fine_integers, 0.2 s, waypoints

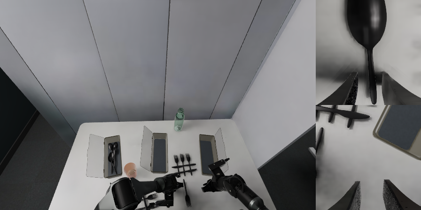R 170 -262 125, 30 4 -95, 29 -96 5, 26. L 188 -34 14, 17 1 -99, -3 100 0, 26. Camera -62 36 976, 68 -4 -73, -5 -100 1
16987,-26150,12546,30668,4675,4877,2555,18750,-3404,1416,-401,29717,99,2591

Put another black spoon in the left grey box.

16993,-26157,12547,30653,4697,4880,2681,19065,-3393,1158,-630,29679,13,2666
